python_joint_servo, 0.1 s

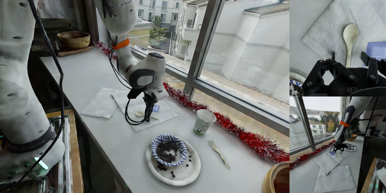R joints 12 23 -4 -139 6 162 43, 481 60 14, 0 0 -100, 64 77 0, 74. Camera 179 -427 558, 38 71 -59, 90 -42 8
arm.servo_j([0.217, 0.395, -0.078, -2.430, 0.100, 2.836, 0.756])
arm.gripper.move(0.074)

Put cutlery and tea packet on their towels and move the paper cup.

arm.servo_j([0.217, 0.395, -0.078, -2.430, 0.101, 2.836, 0.756])
arm.gripper.move(0.033)
